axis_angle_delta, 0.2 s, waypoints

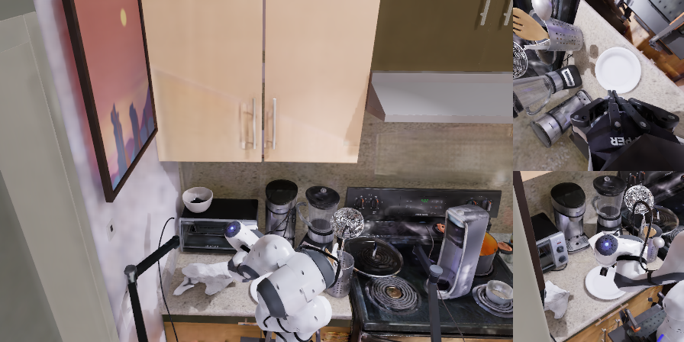R 348 121 218, 43 -32 -84, -54 66 -53, 0. Camera -934 46 1397, 87 7 -49, 8 -100 0

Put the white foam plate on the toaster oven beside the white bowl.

position: 0.0 1.0 -3.6; rotation: -0.34 0.44 0.83 2.8; gripper: 0.0
